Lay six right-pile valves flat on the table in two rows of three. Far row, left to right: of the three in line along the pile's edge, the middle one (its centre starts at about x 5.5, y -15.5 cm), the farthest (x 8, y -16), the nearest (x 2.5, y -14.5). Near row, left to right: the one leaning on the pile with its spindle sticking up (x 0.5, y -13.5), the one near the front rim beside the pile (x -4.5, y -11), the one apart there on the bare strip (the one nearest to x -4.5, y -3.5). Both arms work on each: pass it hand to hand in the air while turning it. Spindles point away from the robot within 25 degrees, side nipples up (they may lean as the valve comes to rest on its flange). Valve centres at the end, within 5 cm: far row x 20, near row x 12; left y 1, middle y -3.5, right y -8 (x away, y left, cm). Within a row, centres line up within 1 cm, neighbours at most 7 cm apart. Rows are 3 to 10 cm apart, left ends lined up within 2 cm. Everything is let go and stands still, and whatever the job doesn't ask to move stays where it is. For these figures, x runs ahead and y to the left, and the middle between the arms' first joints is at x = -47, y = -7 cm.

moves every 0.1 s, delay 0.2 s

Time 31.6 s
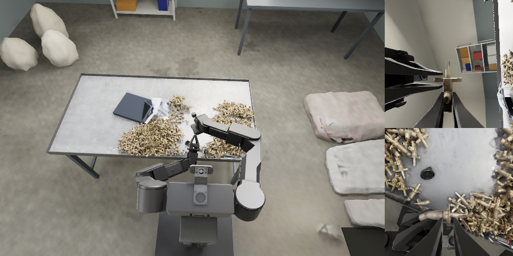C559 R510803421492600503590506542013e580740384 L505805420513467594477591535011e428797349

R508475501e510466501 L495503510496497494490
R513479500504498499500 L493505516493496490490
R516492494502499500510 L493505523491494487490
R519499492500500499510 L495503524490494484490
R518500491501497499506e515485496 L495503525490494483490
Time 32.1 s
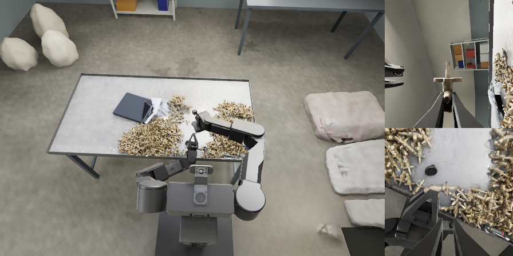C559 R513794419491599504590507543018e584731384 L501807426503477597491597523011e430798349

R516500491502495499500e514482496 L493504525491494484490
R519496494504493497500 L493506526491494484490
R518497495504493499500 L494506527490493484490
R517503493504492499500 L495506527491493484490
R518505492504492499500 L496508527491494484490
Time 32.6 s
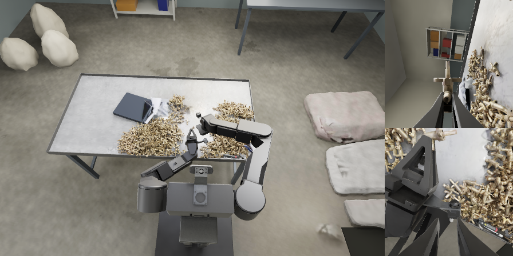C559 R520795414491599506585505552021e591727382 L497812438488499599518598503011e437800350

R517508492503493498500e514493495 L496512526490493484490
R516511492503493498500e512494495 L495511526491493484490
R516510494503492498500 L498510525491493484490
R516508494503493499500 L497510524491493484490
R516510495504494499500 L499510522491494483490
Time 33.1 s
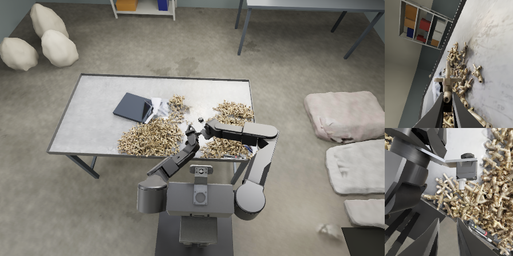C559 R525799411491599510578501563021e597727379 L495818449481520596543590490011e445799353

R514512493503493499500 L499509521490493484490
R513514492502492498500 L501508519490493484490
R513515493502493498500 L503507519491493483490
R512517492502493499500 L504507516491494483490
R511518491502493499500 L504508514490494484490
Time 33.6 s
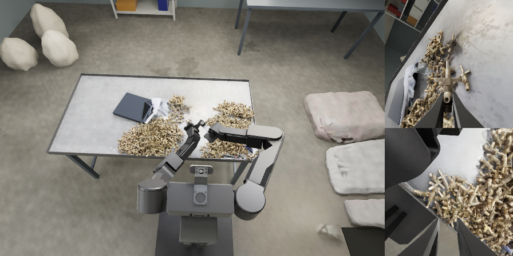C559 R531803410491598517568494573021e602727377 L494825459480546587571567481011e454797358

R511520490501493498500 L503507513491493484490
R509520491501493498500 L505507513491493484490
R508519492501493499500 L507508511490494483490
R508520492501493499500 L506508509490494483490
R509520494501494498500 L504506508491493484490
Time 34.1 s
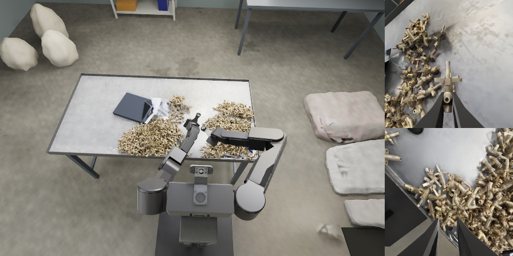C559 R533810408489597521557488581021e604729376 L495830464487566574589540480011e460793363

R508520494501494498500 L505506507491493483490e505485515
R508519495501493498500e505512497 L508504506490494483490e503484515
R509519496501494498500e505512496 L504501506491494486490
R509517498501495499500 L505504505492494486490
R507512500502494499500 L508506503493496488490
